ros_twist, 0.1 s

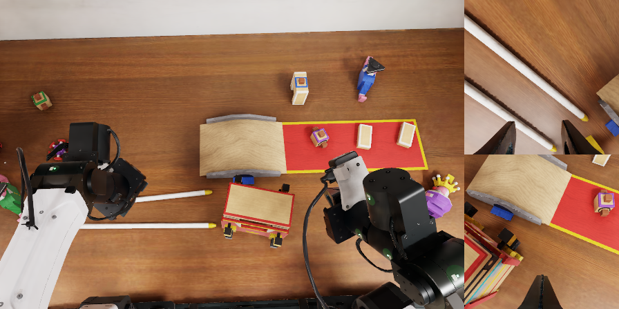R 213 -152 206, 59 26 -76, 40 -92 -1, 0. L 255 225 115, 20 -17 -96, 75 -61 26, 33. Camera 66 30 793, 36 -1 -93, -3 -100 0

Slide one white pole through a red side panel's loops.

right_twist: {linear: {x: 0.003, y: 0.006, z: 0.004}, angular: {x: 0.00, y: 0.00, z: 0.00}}
right_gripper: {position: 0.000}
left_twist: {linear: {x: 0.015, y: 0.057, z: -0.072}, angular: {x: -0.24, y: 0.52, z: 0.99}}
left_gripper: {position: 0.033}
